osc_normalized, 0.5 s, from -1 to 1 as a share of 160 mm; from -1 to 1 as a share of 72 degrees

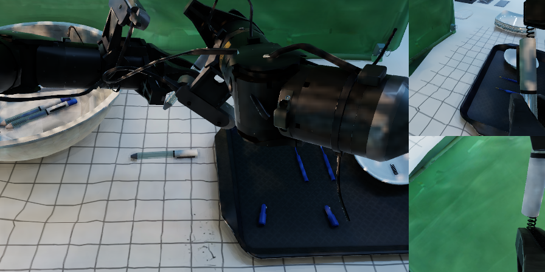R 427 6 276, 96 7 -28, 11 80 59, 5. L 411 59 215, 34 -89 -31, -92 -38 9, 13. Camera 9 48 518, 67 -3 -74, -1 -100 3

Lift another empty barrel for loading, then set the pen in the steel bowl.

[0.033, -0.073, 0.089, -0.002, 0.008, 0.016, 1.00, -0.002, -0.004, 0.006, 0.000, 0.000, 0.000, 1.00]
